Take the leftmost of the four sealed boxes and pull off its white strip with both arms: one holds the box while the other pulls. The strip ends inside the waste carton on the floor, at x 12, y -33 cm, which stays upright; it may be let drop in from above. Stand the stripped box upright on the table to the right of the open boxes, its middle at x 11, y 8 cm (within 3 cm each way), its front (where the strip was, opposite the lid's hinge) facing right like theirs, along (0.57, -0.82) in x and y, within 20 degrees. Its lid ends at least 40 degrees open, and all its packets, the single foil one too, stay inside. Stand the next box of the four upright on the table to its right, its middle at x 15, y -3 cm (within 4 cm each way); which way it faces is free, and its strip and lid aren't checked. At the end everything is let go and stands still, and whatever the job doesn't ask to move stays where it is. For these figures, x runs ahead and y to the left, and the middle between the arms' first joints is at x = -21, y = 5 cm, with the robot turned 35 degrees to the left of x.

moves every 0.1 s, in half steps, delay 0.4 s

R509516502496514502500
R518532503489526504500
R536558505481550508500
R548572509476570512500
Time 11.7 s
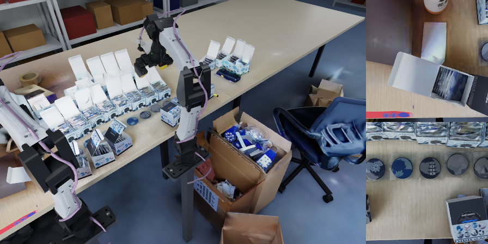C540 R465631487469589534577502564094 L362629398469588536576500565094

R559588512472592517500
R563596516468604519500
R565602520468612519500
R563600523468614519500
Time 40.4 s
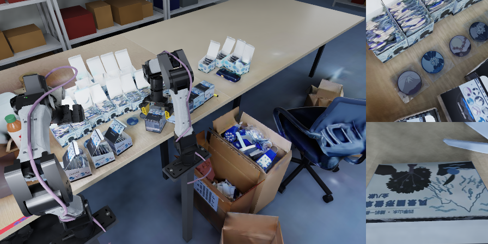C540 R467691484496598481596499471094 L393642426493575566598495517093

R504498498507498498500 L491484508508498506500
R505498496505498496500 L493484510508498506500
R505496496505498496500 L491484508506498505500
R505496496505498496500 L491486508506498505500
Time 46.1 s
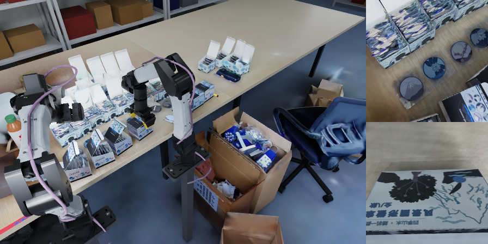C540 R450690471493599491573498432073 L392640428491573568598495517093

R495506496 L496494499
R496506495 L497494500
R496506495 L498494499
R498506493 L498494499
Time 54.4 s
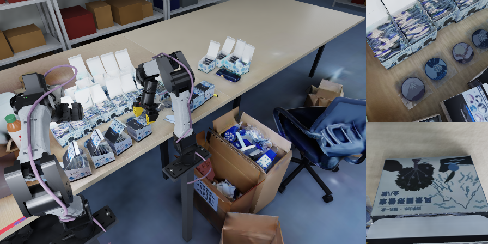C540 R452686473474592470572498431068 L392640427490573568598496518093

R505488504515500487500
R505484504519502485500
R509476504525502477500
R512470507531502473500
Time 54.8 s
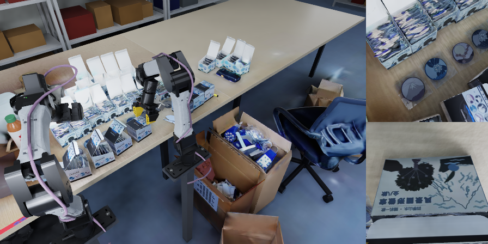C540 R452686473474592470572498431068 L392640427490573568598496518093

R511464506534502468500
R514462505535504467500
R510464503537506465500
R509466502537508465500
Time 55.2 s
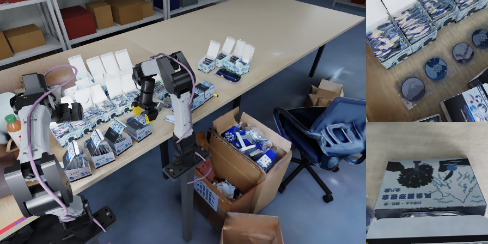C540 R452684473483596479573498432068 L392640427490573568598496518093

R508468499538508466500
R507468498538508466500
R505468496537508468500
R504468495537508468500
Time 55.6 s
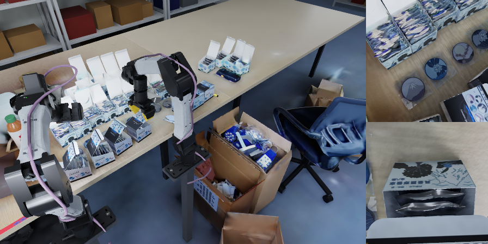C540 R451679472497600494574498433068 L392640427490573568598496518093

R502474497535508467500
R500480497535510467500
R498484496534510468500
R496484495536508470500
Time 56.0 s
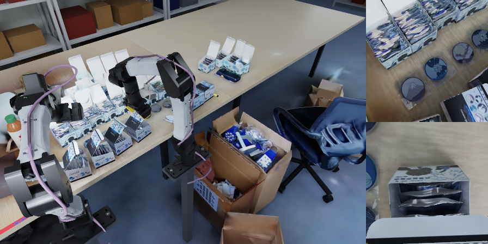C540 R449674470511599510575499433068 L392640427490573568598496518093

R501488498528508476500
R506492505521506483500
R513494510513506490500
R510496510510504493500
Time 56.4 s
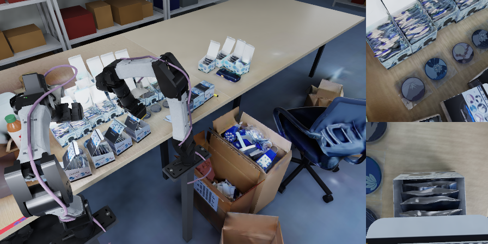C540 R446672467524594524574498433068 L392640427490573568598496518093

R507496508509502494500
R507498508508502493500
R505498506506502495500
R505498506506500495500
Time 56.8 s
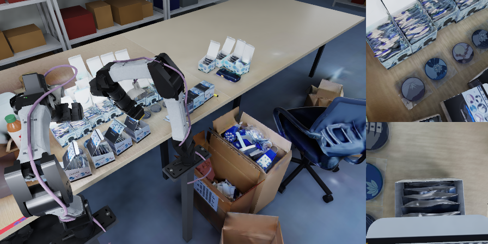C540 R446671467529592528572498431068 L392640427490573568598496518093

R505498506506500495500
R505498506506500495500
R505498506506500495500
R505498506506500495500
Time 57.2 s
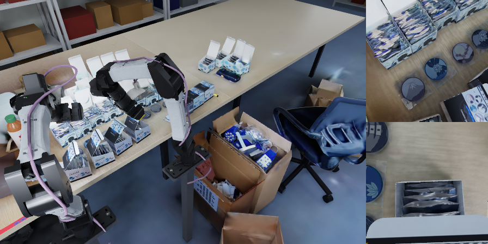C540 R446671467529591528572498431068 L392640427490573568598496518093

R505498506506500495500
R504498505506500495500
R504498505505500496500
R502498504
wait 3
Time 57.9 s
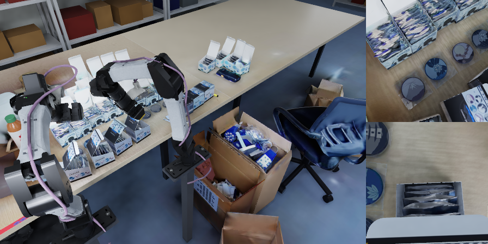C540 R447671468531591529572498430068 L392640427490573568598496518093

hold
R502498501502500497527
R502500501501500498527
R500500500501500498515
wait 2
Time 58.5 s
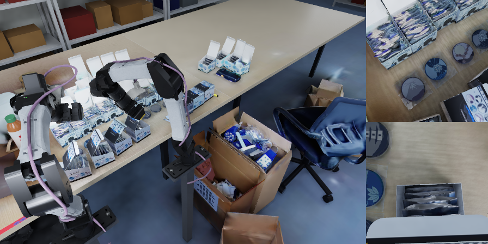C540 R447671468531590530572499430080 L392640427490573568598496518093

hold
R513498513
R526492525
R547490544496500505500
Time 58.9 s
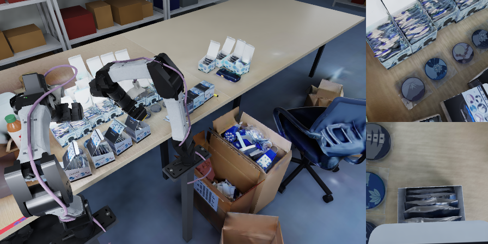C540 R447671468532590531572499430094 L392640427490573568598496518093

R564486554496498509500
R581490559493496522500
R584496559491492531500
R581506559488490539500
R574510561484486543500
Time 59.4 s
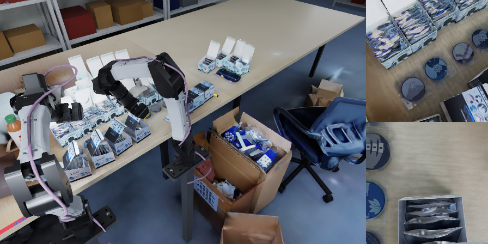C540 R453670474533590529570498428094 L392640427490573568598496518093

R565514563485484546500
R563514563486480547500
R558514562490478550500
R554512564492476550500
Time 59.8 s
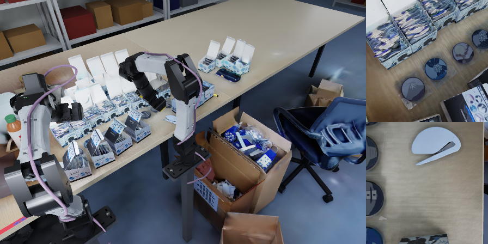C540 R471669484522595524565504424094 L392640427490573568598496518093

R550516566496476545500
R547520571499476537500
R545524582507478530500
R550524589513480523500
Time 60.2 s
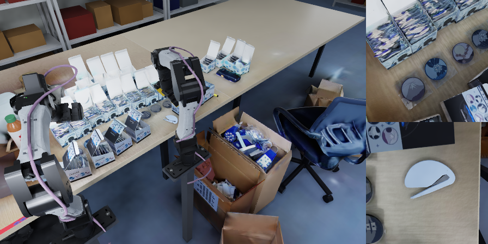C540 R487671493504599514561509421094 L392640427490573568598496518093

R528514569515482517500
R506502548516484512500
R490490530517486511500
R486488525514490511500
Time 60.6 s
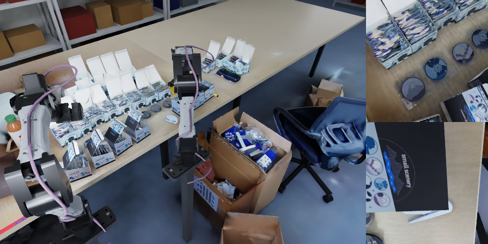C540 R499677501492599507562510422094 L392640427490573568598496518093

R489488524514492511500
R489488524513494510500
R489488524514494508500
R489488524514496508500
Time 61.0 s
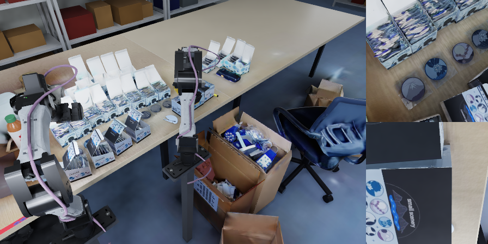C540 R502679504490599507565512425094 L392640427490573568598496518093

R491490521513496510500
R491490521513496510500
R489490522513496510500
R489490522511496508500
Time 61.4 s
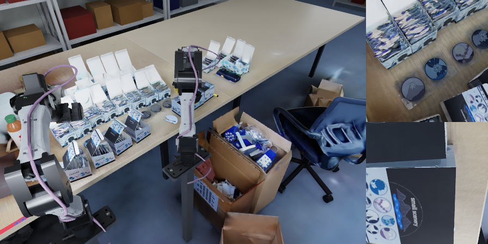C540 R501678505490599508565513425094 L392640427490573568598496518093

R489490522512496507500
R491490521512496507500
R491490521511496508500
R491490521511496508500
R491490521511496508500
R490492520511496508500
R490492520511496508500
R491492518512496507500
R492494517511496506500
R493494515511496506500
R495494514508496506500
R493494512508498506500
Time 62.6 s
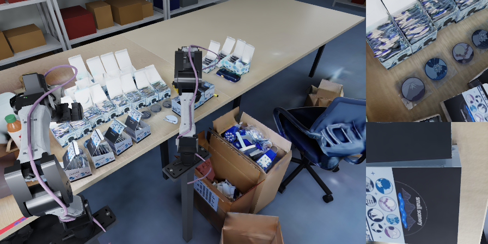C540 R501678505489599509566514426094 L392640427490573568598496518093

R493494512508498506500
R493494512508498506500
R493494512508498506500
R493494512508498506500
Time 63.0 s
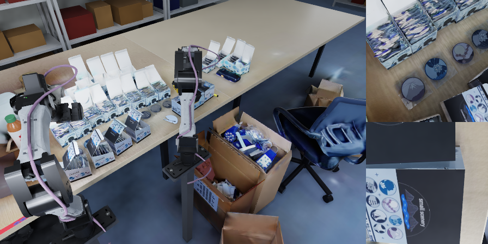C540 R501678506489599510566515426094 L392640427490573568598496518094

R493494512508498506500
R494494511506498505500
R497496508505498504500
R499496504
R500496503
R500496503
hold
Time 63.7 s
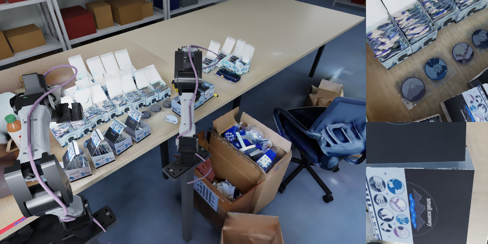C540 R500678507486598512566518427094 L392640427490573568598496518094

R500496503
R500496503
R500496503
R500496503
hold
R502510504
R501522506
R496532509
R492542507
R488550506
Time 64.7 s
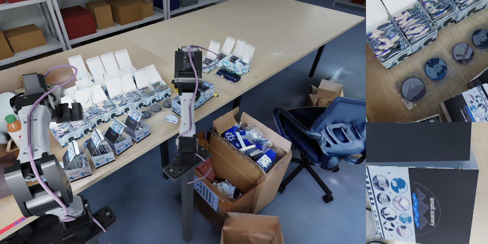C540 R500678507486598512566519428094 L392640427490573568598496518094

R486554505493500500500
R486554502490500497500
R488552496489502494500
R496550492481502488500
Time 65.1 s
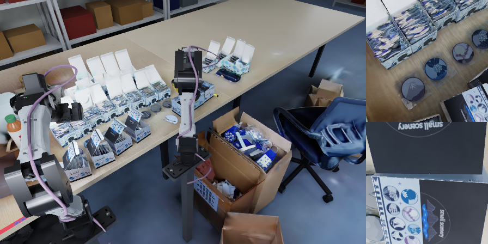C540 R500680510486598516566521428094 L392640427490573568598496518094

R501548486476504482500
R504548485473504477500
R508538486471504473500
R510524487477504477500
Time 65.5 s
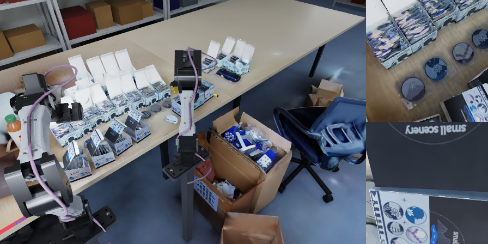C540 R498684512486598513568519429094 L392640427490573568598496518094

R509516484484504485500
R509512482488504489500
R507510485492504491500
R507510485490504493500
